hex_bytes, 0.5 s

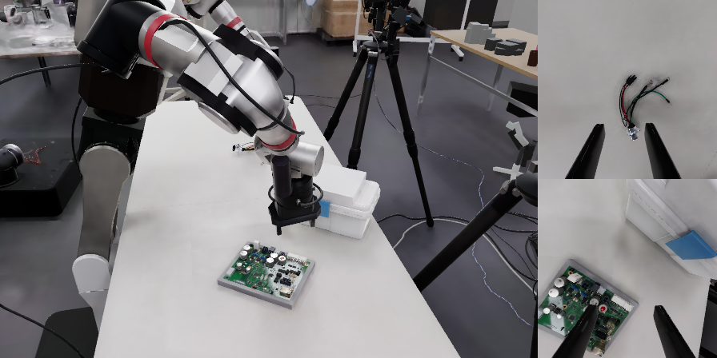R 67 645 853, 8 96 27, 97 -14 19, 72. L -26 634 1474, 4 100 1, 16 0 -99, 49. Camera 749, 0 51 86, 100 0 0

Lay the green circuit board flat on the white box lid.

7C07087B48B768A3DA15D8008008008008008006D3
